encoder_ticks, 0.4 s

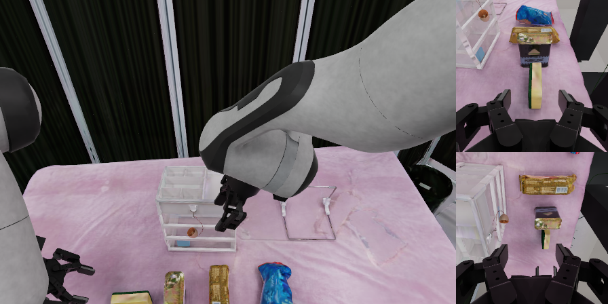R joints 12 0 22 -147 50 153 35, 385 47 319, 0 43 -90, -100 0 0, 62. L joints 18 39 22 -130 -55 109 132, 327 381 138, 1 -79 -61, -100 -1 0, 62. Camera -80 48 940, 73 -3 -68, -5 -100 -1
2188,2047,2299,377,2617,3785,2448,62,2257,2496,2301,568,1420,3293,3554,62

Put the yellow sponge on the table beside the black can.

2188,2047,2299,377,2617,3785,2448,62,2254,2496,2304,566,1420,3291,3554,62
